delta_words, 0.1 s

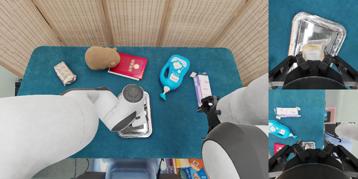R 229 453 58, 0 100 -2, -2 -2 -100, 85. L -3 736 154, 0 100 0, -95 0 -31, 72. Camera 760, 0 93 38, 100 0 0

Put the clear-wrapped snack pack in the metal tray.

L tipaway 0 close 34
